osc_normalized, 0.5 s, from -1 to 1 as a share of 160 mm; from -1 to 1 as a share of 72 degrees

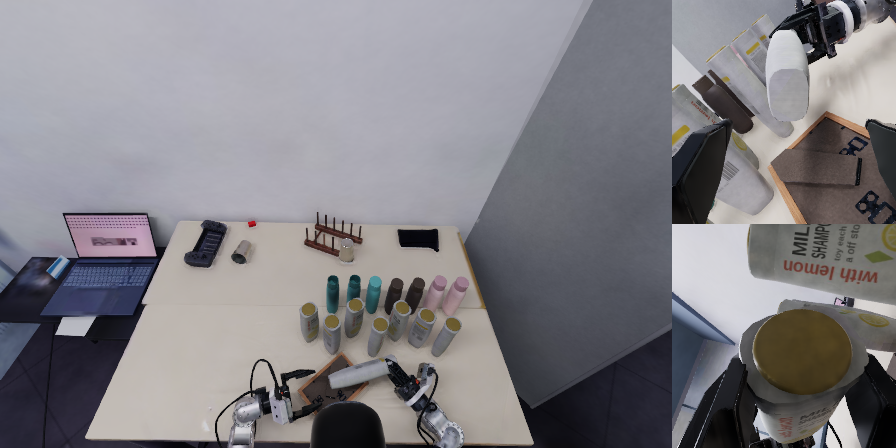R 273 -122 131, 74 63 25, 26 8 -96, 43. L 217 74 125, 25 -97 -2, -79 -19 -58, 77. Camera -43 44 1009, 69 -4 -72, -4 -100 2

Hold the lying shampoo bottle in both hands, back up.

[0.002, 0.001, 0.003, 0.000, 0.000, 0.000, 0.64, 0.078, -0.237, 0.013, 0.001, 0.006, -0.008, -0.84]
